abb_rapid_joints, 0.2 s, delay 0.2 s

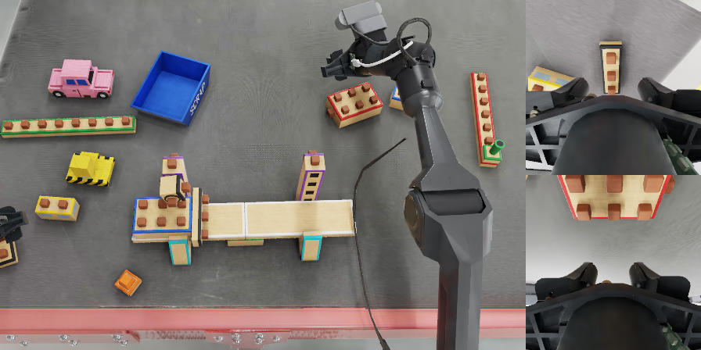R joints 0 141 -137 17 48 -26, 644 -218 88, 64 24 -73, -36 93 -1, 39. L joints 26 84 -52 -2 43 4, 296 408 62, 32 12 -94, -33 94 1, 61. Camera -6 -4 840, 46 -5 -88, -4 -100 3
T_ROB_R: MoveAbsJ [0.1,141.2,-137.0,16.6,47.6,-25.7], vmax, fine, tool0;
T_ROB_R: g_MoveTo 39.1;
T_ROB_L: MoveAbsJ [25.8,84.3,-52.3,-1.5,43.0,4.3], vmax, fine, tool0;
T_ROB_L: g_MoveTo 60.7;

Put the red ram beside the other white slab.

T_ROB_R: MoveAbsJ [0.4,143.8,-139.2,15.6,49.8,-24.5], vmax, fine, tool0;
T_ROB_R: g_MoveTo 38.9;
T_ROB_L: MoveAbsJ [25.9,86.5,-49.7,-1.8,37.9,4.7], vmax, fine, tool0;
T_ROB_L: g_MoveTo 61.2;
